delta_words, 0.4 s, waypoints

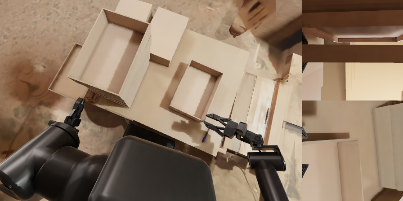R 321 820 52, -71 53 45, 54 0 84, 34. L -433 853 169, 29 0 96, 0 -100 0, 21. Camera 951, 0 98 19, 100 0 0

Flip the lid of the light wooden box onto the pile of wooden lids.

R left 11 down 6 away 2 ccw 2 open 1 L right 6 down 10 near 2 ccw 1 close 21
